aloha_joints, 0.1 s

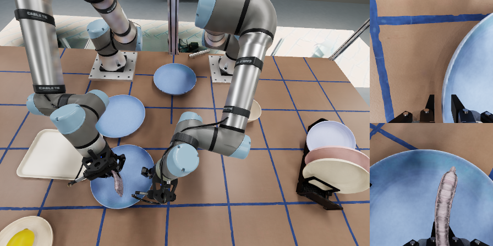R joints 88 -58 104 -156 -78 -31, 686 -209 57, 34 19 -92, 51 -86 1, 6. L joints -107 -139 -70 -56 69 -12, 685 -68 34, -5 -36 -93, -9 -93 36, 23. Camera 813 17 707, -50 6 -87, 2 100 6
[-1.864, -2.429, -1.220, -0.983, 1.209, -0.209, 0.26, 1.537, -1.014, 1.811, -2.728, -1.370, -0.534, 0.07]

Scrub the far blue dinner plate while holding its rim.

[-1.864, -2.429, -1.220, -0.983, 1.208, -0.209, 0.00, 1.537, -1.005, 1.813, -2.735, -1.370, -0.534, 0.00]
